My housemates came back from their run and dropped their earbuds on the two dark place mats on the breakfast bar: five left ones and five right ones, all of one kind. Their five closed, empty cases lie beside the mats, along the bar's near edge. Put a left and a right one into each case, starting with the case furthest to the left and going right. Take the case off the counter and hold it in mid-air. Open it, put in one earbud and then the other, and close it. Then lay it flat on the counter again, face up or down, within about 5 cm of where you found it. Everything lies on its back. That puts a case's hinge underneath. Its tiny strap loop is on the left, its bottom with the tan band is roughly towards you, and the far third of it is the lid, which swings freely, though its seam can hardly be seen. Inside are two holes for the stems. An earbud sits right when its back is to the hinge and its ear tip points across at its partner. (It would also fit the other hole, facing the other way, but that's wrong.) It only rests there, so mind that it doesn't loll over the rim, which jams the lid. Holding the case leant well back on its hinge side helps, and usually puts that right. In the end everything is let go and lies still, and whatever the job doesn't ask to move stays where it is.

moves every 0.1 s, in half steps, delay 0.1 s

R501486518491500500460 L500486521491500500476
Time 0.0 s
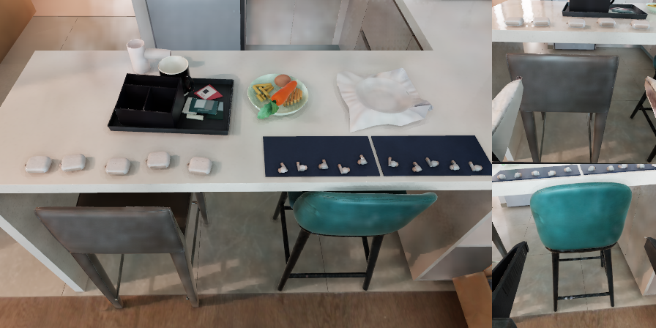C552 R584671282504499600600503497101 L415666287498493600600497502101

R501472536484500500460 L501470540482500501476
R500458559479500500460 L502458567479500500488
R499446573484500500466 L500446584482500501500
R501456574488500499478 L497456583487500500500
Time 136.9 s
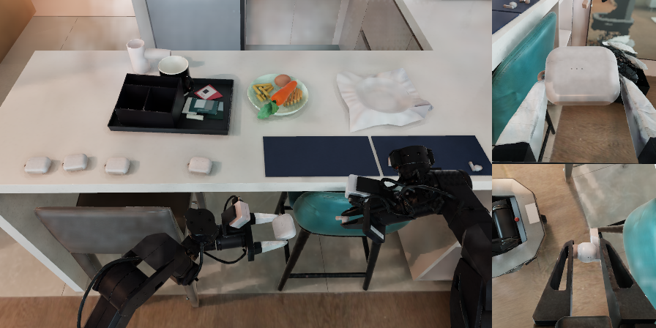C552 R553667343440578518526498597023 L525677345599498512512494401059

R471492479501490497490 L537504476503514496490
R481494485502492499490 L529502482501510497490
R483496486502492499490 L529502482503512496490
R482498484501492497490 L530500479503514496490
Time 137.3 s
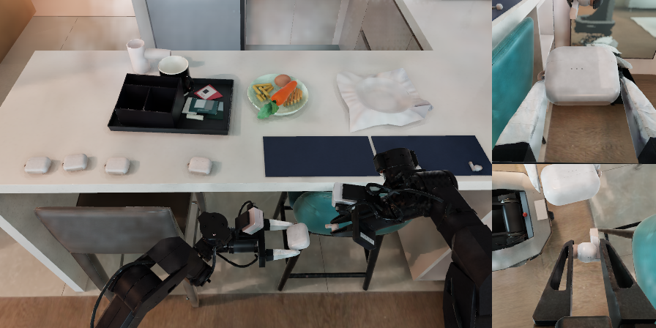C552 R547667339441579512518499598023 L532678340600496502501496400059

R486498487501492497490 L527500483501510497490
R490496490502494499490 L520502487499508498490
R491496491 L518502488502508499490
R491496491504496498490 L517502489502506499490
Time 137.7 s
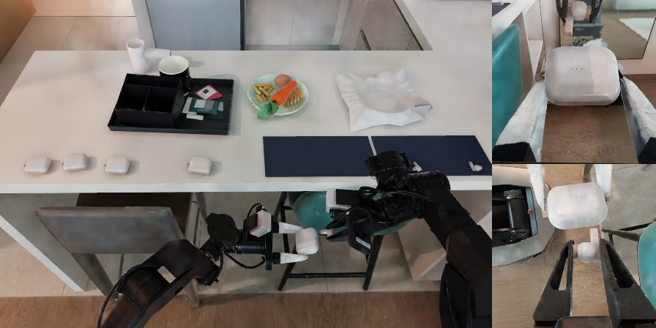C552 R545668336441580508514500599023 L536678337600494495495498400059

R492494493504494498490 L517502489499506498490
R490494494 L517502489499508498490
R494494497 L514502492
R495492498 L511498494
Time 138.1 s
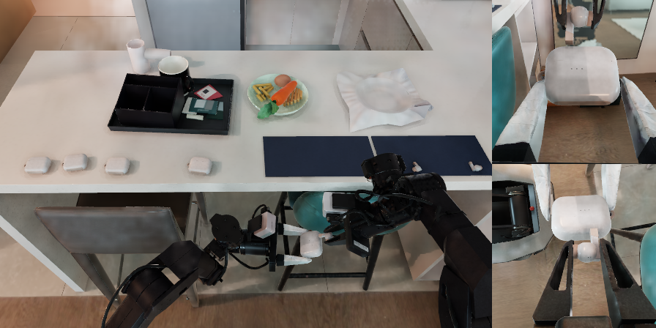C552 R544669335442582507512500599023 L538679336599494491491498400059

R496492500 L508496493
R496490502 L504496495
R496490502 L503496496
R498492501 L503496496
R498492501 L503496496
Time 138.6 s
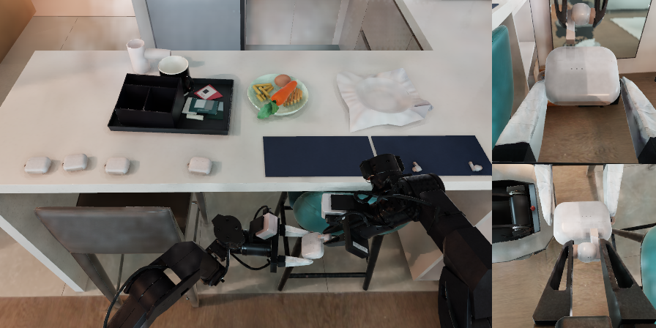C552 R543669335442582506511500599023 L539679335599494490490498401059

R498494501 L503496496
hold
hold
hold
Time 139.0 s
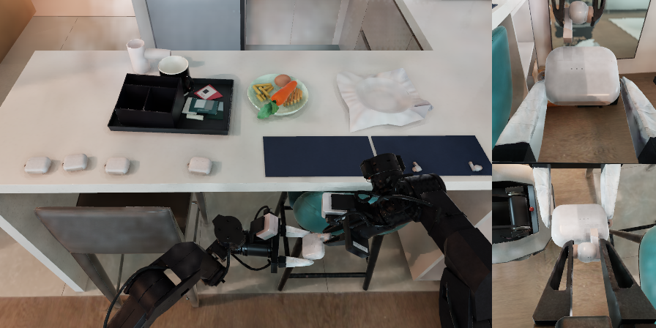C552 R543668335442581507511499599023 L539679335599494490490498401059

hold
R501508502496500502490
R502516504496500505490
R510516501
R518516499
R524514498
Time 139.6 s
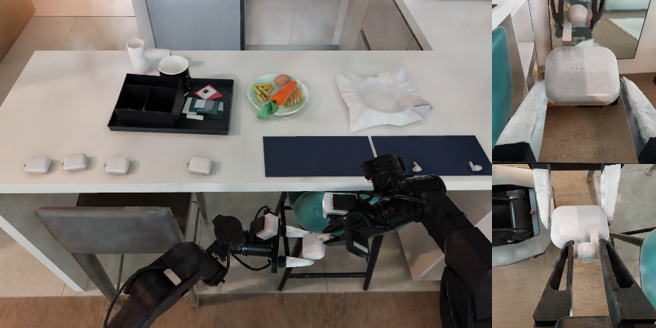C552 R544669335440580507511500599023 L539679335599494490490498401059

R526514497
R526520497
R523524497
R514528497
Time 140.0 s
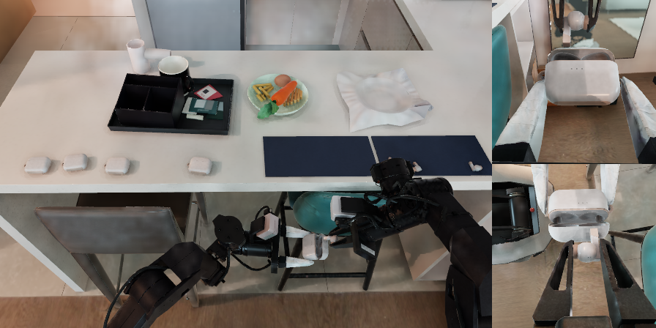C552 R548671334440580507511500599023 L539679335599494490490497401059

R508532498
R510518497
R512502496
R498484505
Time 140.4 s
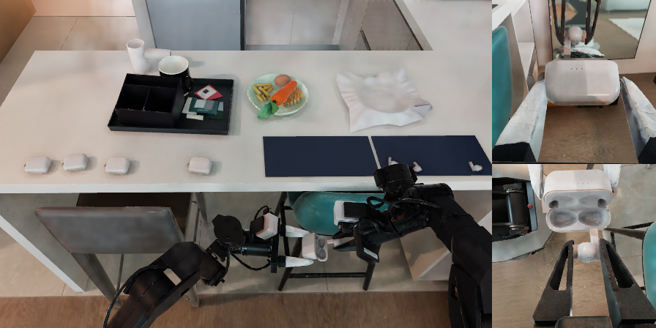C552 R550675334440580507511500599023 L539679335599494490490498401059

R487474514
R483486514
R486504508
R489514506
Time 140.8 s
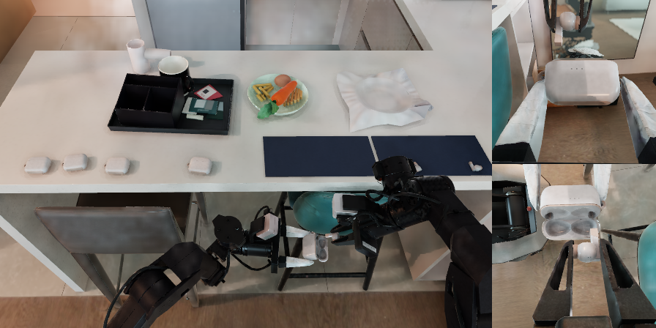C552 R548671336440580507511499599023 L539679335599493490489498401059

R489514506
R490514503
R494512501
R500508500
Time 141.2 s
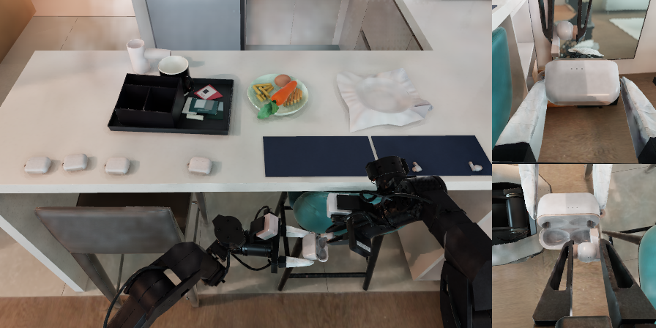C552 R546672337440580507511500599023 L539679335599493490489498401059

R502506499
R502506499
R502506499
R501504502
hold
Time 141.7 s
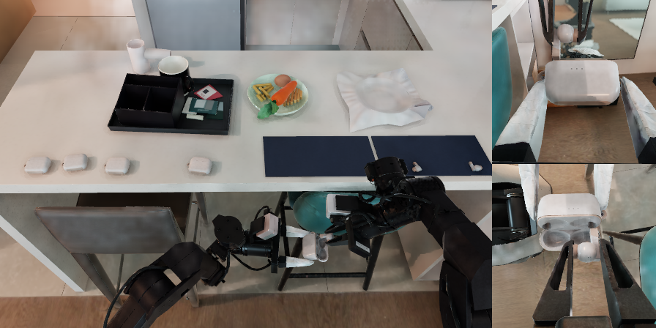C552 R546673337440580507511500599023 L539679335599493490489498401059

hold
hold
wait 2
R496506500499498498490
R493510499
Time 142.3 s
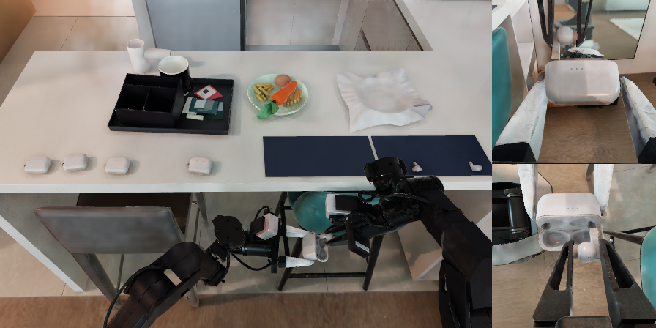C552 R546673337440580506511501599023 L539679335599493490489498401059

R488512499
R488510499
R490512503
R494514506
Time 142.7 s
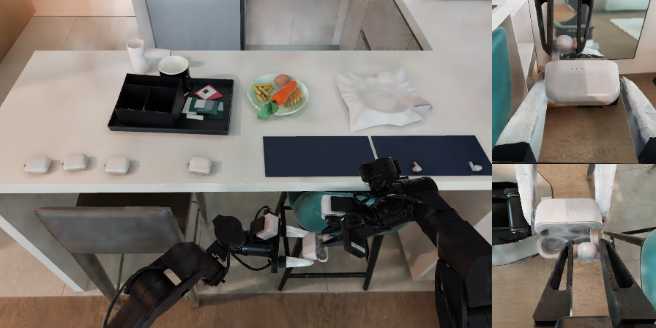C552 R544675337440580506510501599023 L539679335599493490489498401059

R497510504
R494508501
R488506499
R487506500
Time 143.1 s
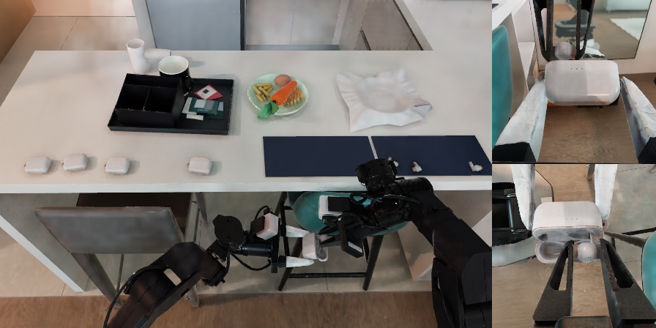C552 R543676338440580505510501599023 L539679335599494490490498401059

R493502499
hold
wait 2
R500502500499502498514
R500502500499502498506
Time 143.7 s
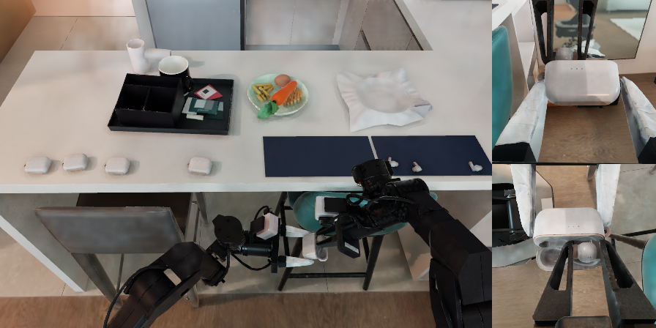C552 R541677338441580505511501599024 L539679335599494490490498401059

hold
hold
hold
hold
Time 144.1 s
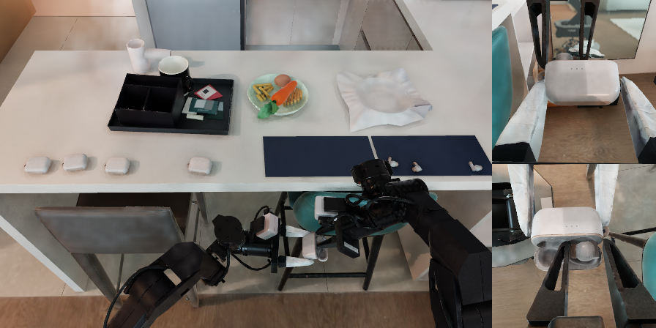C552 R541677338441581506511501599029 L539679335599494490490498401059

hold
R507494501
R517490502
R526484502
R533484503
R547480515506516503505
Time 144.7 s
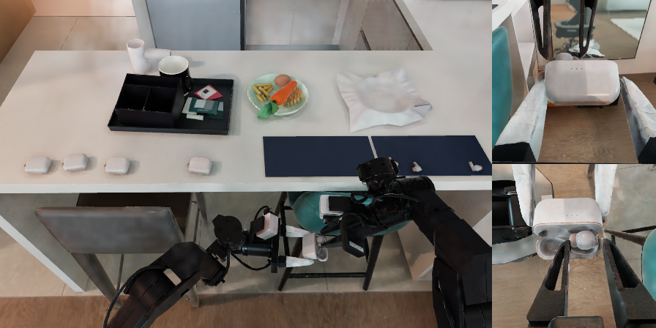C552 R545675338441581505511501599029 L539679335599493490490498401059

R560476531510528506505
R562478539511536508500
R554484541513538507500
R549494540513536507500
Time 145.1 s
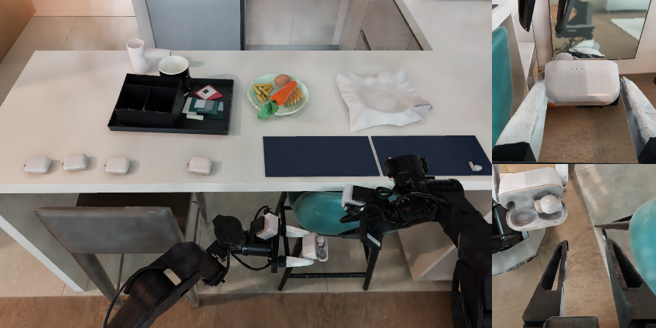C552 R555672344441578520530498595033 L539679335599493490490498401059

R546498539512534505500
R545500542512536505500
R543500542513536507500
R544500540513536507500
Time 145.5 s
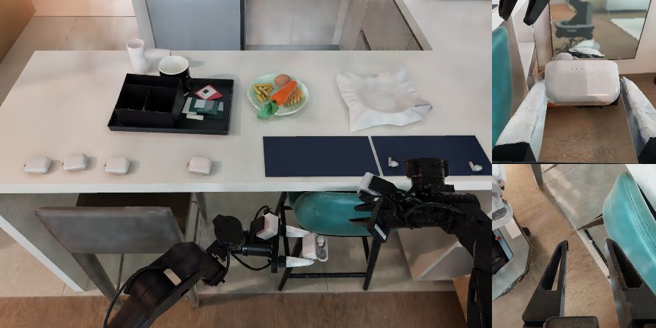C552 R563672352445573541554493584033 L539679335599493490490498401059

R546500539512536505500
R543500538512536505500
R542500541512536505500
R542502541512534505500
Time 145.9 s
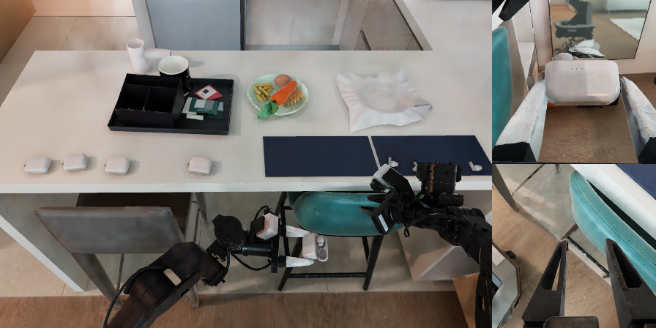C552 R572672361456567559574490566033 L539679335599494490490498401059

R542504541511534508500
R544506540510536506500
R544506540510536506500
R538506541510534506500
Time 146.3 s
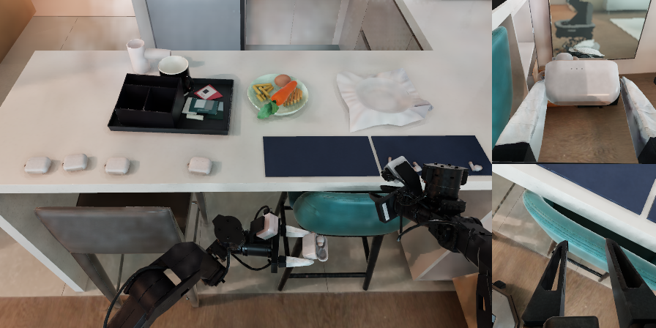C552 R580672369470560574589489544033 L539679335599494490490498401059

R535508540510532506500
R535508540510532506500
R540508540510534506500
R539508543510534506500
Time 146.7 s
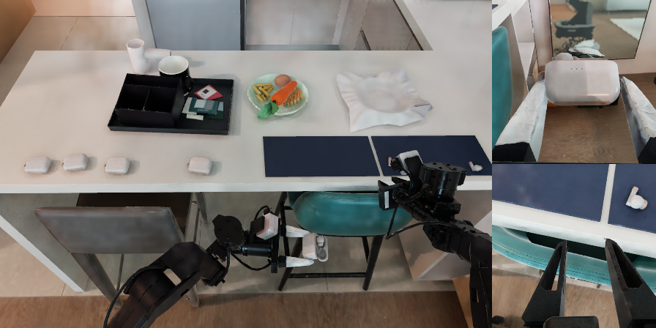C552 R588672377488552584598492519033 L539679335599494490490498401059

R539508543510534506500
R535512544510534506500
R531512545509530504500
R518512533506518503500
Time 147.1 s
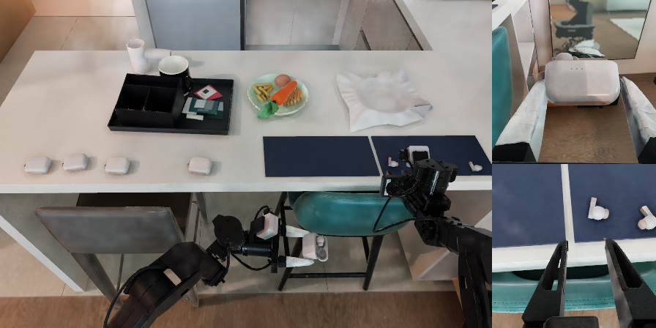C552 R596673385508546588600496494033 L539679335599494490490498401059

R511514528504514503500
R510514527504512503500
R506514524505510502500
R506512519503508501500
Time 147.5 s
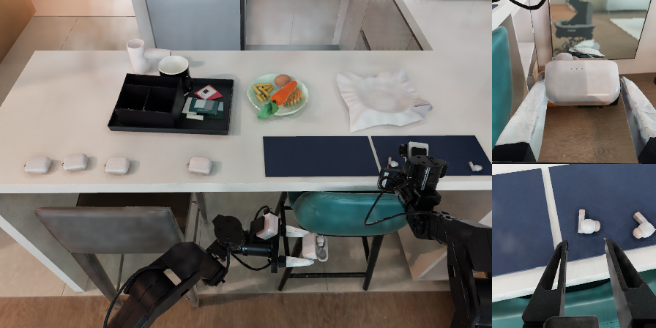C552 R599676391516544588599498483033 L539679335599494490490498401059

R504510516501506502500
R506506515503506501500
R506508515503508501500
R506510515503508501500
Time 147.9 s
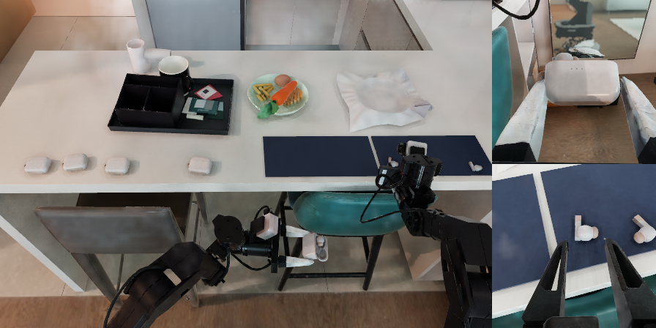C552 R600678393520543588597499478033 L539679335599494490490498401059

R502506512
R501502506
hold
R502498504
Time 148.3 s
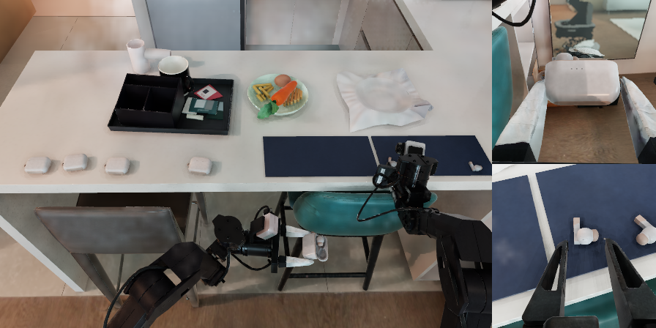C552 R601679395522542588597500475033 L539679335599494490490498401059

R502498504
hold
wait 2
R507506510
R513512516500502500500
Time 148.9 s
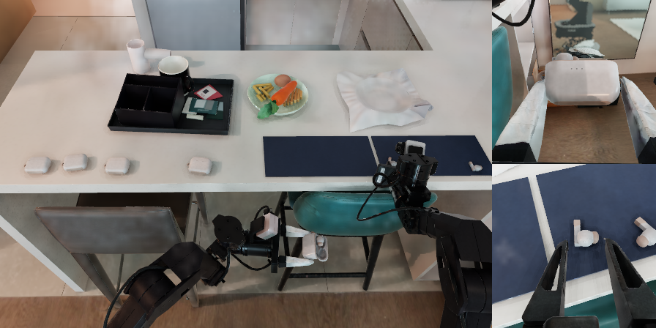C552 R601679396522542588597500475033 L539679335599494490490498401059

R516518516
R514518513498504501500
R511512508
R505510509
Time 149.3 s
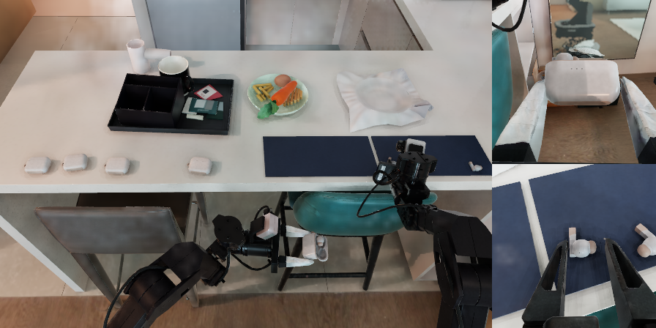C552 R603681399524541588596500474033 L539679335599494490490498401059

R505512509
R505516509
R504516507
R505510504
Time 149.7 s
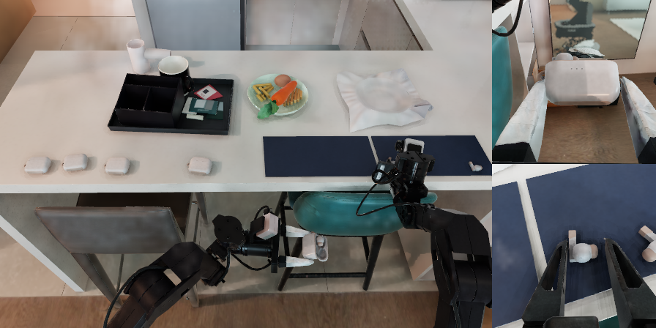C552 R603683400524542588596500473033 L539679335599494490490498401059

R503504501500498500466
R503502501500500500466
R503502501500500500477
R502504499500500500477
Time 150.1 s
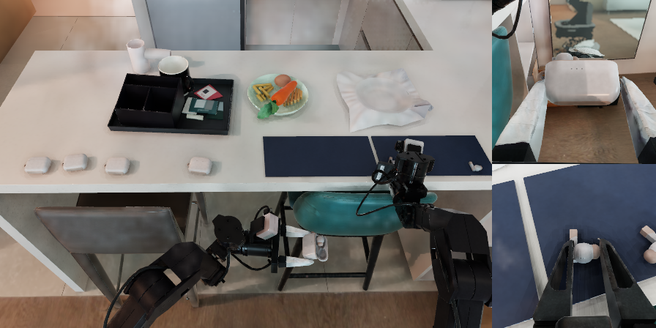C552 R603684401524541588596500473023 L539679335599494490490498401059

R502502499500500500477
hold
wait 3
R499472498496488497490
R498442496493478495490
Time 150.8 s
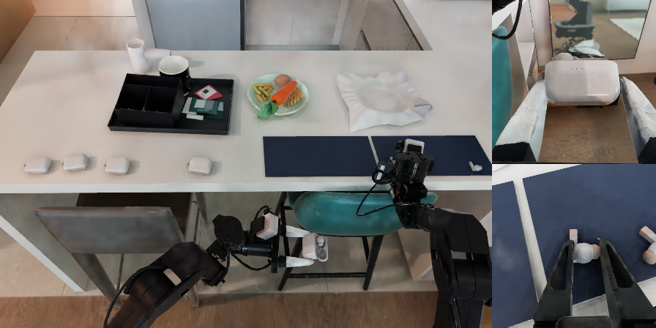C552 R603684401523542588597500475023 L539679335599494490490498401059

R491430484493470495490
R480424476495466496490
R468450458493466495490
R461472444492464493490
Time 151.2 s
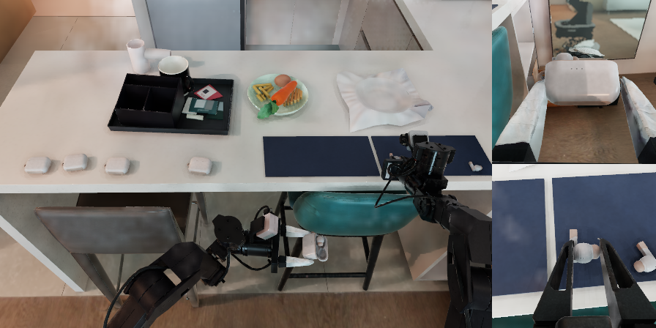C552 R600674397504548588600495497023 L539679335599494490490498401059

R474488460494478497490
R474492460494480497490
R462490450493470495490
R471496459494480497490
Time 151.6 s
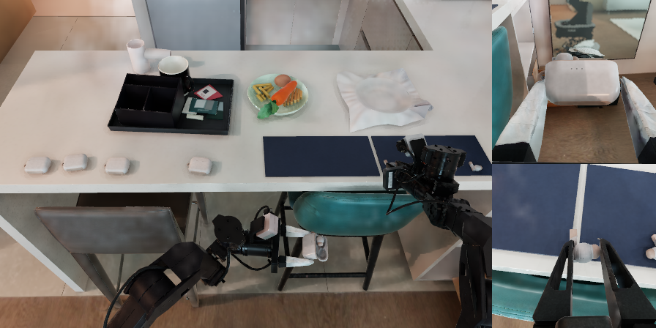C552 R593673388489553584598492518023 L539679335599494490490498401059

R474486460495480496490
R461490448493470495490
R470490462494478497490
R470488462494478497490
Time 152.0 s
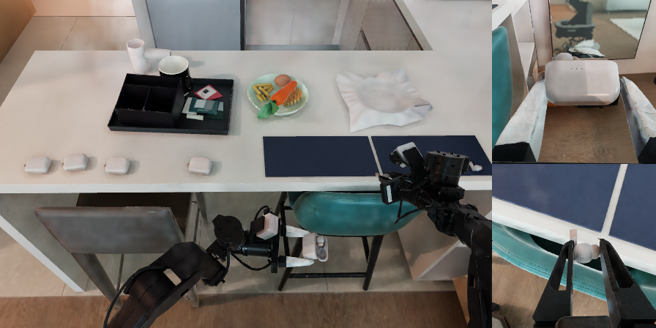C552 R587672380476558578593490535023 L539679335599494490490498401059

R457490450493470495490
R468492463494478497490
R465486460496476497490
R455488450493468495490
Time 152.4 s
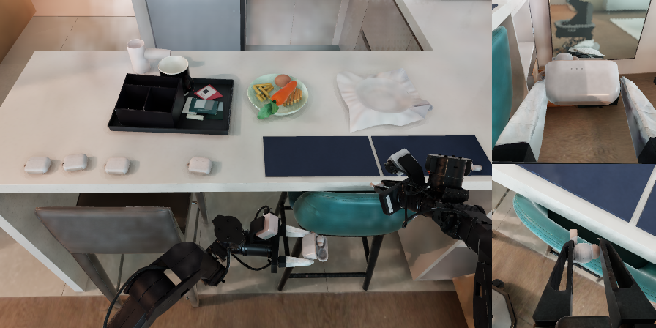C552 R581672372465562570585490551023 L539679335599494490490498401059

R464490463494478497490
R464486463496476497490
R459488449494468494490
R470490462494478497490
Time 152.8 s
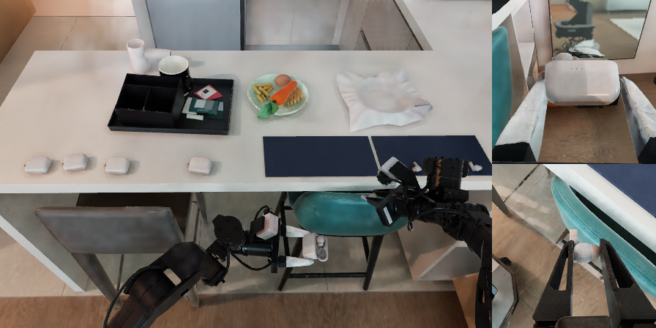C552 R574671363455567559573490567023 L539679335599494490490498401059

R467488463494478497490
R460490451493468495490
R467492463495478498490
R468490463496478497490
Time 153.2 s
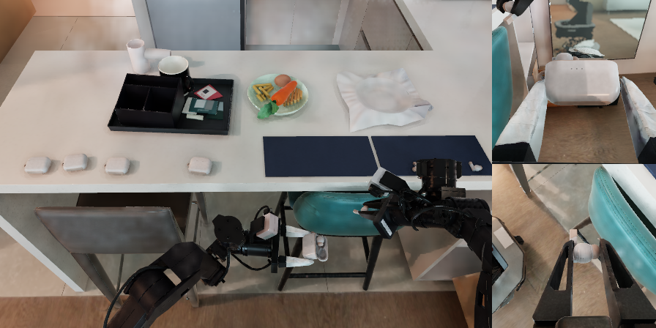C552 R567671354448572546560493580023 L539679335599494490490498401059

R461490448493468495490
R467490461494478497490
R467490463494478497490
R459494449493468495490
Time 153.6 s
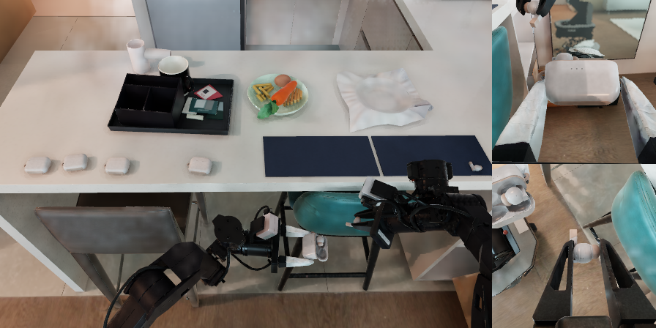C552 R561670346443575533545495589023 L539679335599494490490498401059

R467494463494476497490
R469498469494480497490
R469502467494476497490
R465504464493476495490
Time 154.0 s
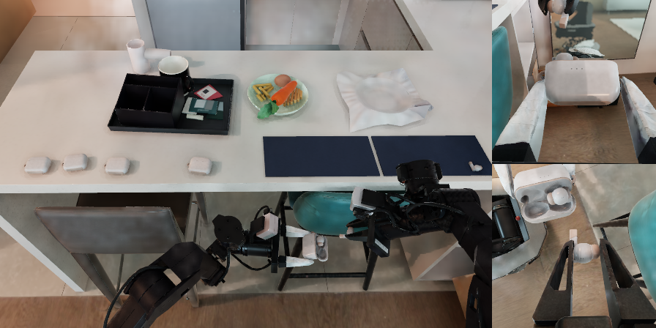C552 R555669338441578520529498596023 L539679335599494490490498401059

R479502482496488497490
R481506490497490499490
R480510493497488499490
R477514492496488497490
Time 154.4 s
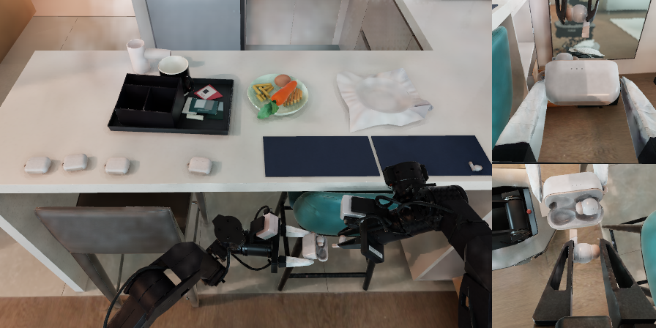C552 R551670334440579512520500598023 L539679335599494490490498401059

R481512494496490497490
R485508494499492498490
R486508496499494498490
R485508494499492498490
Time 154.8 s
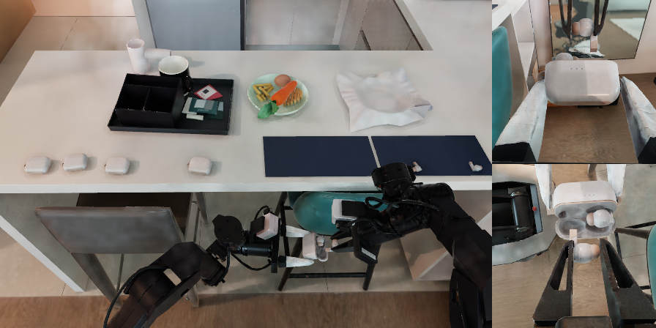C552 R548672333441580507514502599023 L539679335599494490490498401059

R485508494497492499490
R489506497
R495502498
hold
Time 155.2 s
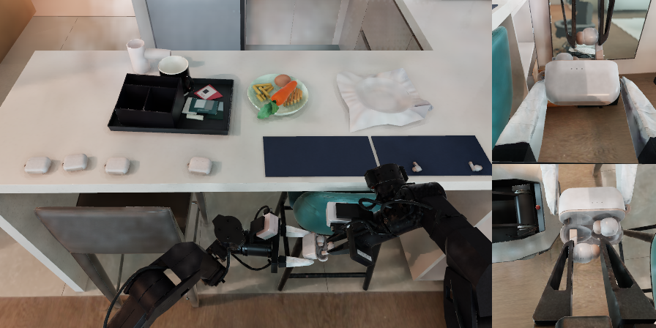C552 R546674332441581503511503599023 L539679335599494490490498401059

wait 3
R492500498
R486502496
R484504495
R486508496
